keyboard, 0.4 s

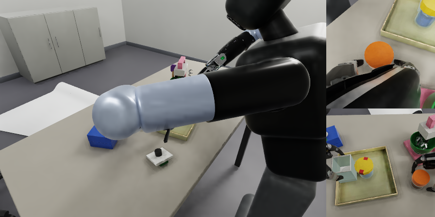R 175 463 787, -5 70 -71, -100 0 7, 62, tips 0 3 146, -9 82 135, -10 40 76, -28 43 76, -45 48 72. L -4 421 600, 25 85 46, -89 1 46, 75, tips -21 -10 142, -11 77 131, 0 49 79, 16 48 69, 34 54 70. Camera 496, 0 56 83, 100 0 0

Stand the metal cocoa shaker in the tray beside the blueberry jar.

R> f3 s3 x45 thumb 0 12 -1 index 0 -7 -1 L> z5
